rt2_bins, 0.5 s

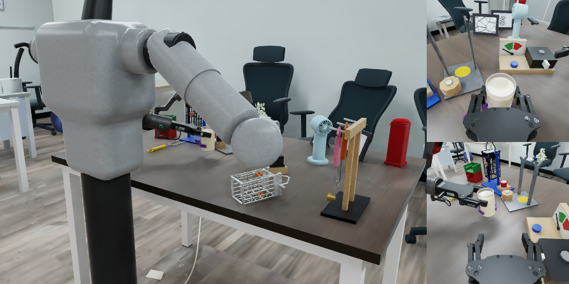R 386 -151 117, 63 71 -30, 74 -67 -3, 72. L 455 1 102, 65 -71 -27, -73 -68 0, 50. Camera -606 -781 417, 79 56 -26, 58 -81 0

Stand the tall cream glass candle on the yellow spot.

0 128 128 128 128 128 128 3 178 134 133 128 128 166 229
